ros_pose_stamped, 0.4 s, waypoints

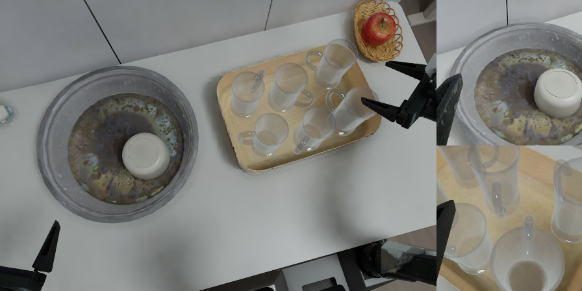R 349 -337 237, 73 56 -39, 59 -81 -5, 91. L 255 305 318, 87 -40 -30, -42 -91 0, 91. Camera 166 31 839, 24 -7 -97, -27 -96 0
right_pose: {position: {x: 0.3487, y: -0.3370, z: 0.2367}, orientation: {x: -0.797, y: -0.243, z: -0.519, w: 0.192}}
right_gripper: {position: 0.0910}
left_pose: {position: {x: 0.2548, y: 0.3047, z: 0.3181}, orientation: {x: 0.788, y: -0.170, z: 0.578, w: 0.127}}
left_gripper: {position: 0.0912}

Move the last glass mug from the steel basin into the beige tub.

right_pose: {position: {x: 0.2436, y: -0.2962, z: 0.2809}, orientation: {x: -0.767, y: -0.128, z: -0.622, w: 0.092}}
right_gripper: {position: 0.0916}
left_pose: {position: {x: 0.2551, y: 0.3039, z: 0.3182}, orientation: {x: 0.786, y: -0.170, z: 0.580, w: 0.126}}
left_gripper: {position: 0.0916}
